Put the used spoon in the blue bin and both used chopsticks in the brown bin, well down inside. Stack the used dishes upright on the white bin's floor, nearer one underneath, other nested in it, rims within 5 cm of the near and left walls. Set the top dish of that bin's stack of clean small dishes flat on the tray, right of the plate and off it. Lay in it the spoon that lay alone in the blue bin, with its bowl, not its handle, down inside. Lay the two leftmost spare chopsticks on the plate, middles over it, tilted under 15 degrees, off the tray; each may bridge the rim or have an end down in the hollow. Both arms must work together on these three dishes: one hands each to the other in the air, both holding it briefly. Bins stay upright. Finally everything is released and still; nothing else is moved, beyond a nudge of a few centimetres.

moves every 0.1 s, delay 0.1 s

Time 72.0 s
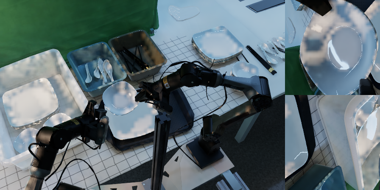C553 R493710405423564504436425484004 L466703382549556567479582447030

L509499505502506503500
L507498504502504502500
L504498503
L503497503
L502498503
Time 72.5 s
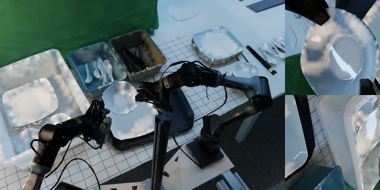C553 R493709405423564504436425484004 L468704383551556565473582450030

L502498503
L502498503
L502498502
L501498501
hold
hold
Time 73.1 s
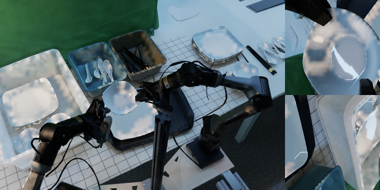C553 R493709405423564504436425484004 L468703384551556565473582450030

hold
L507509505501498499500
L512515509502497499500
L511517510502496499500
L508517511501495500500
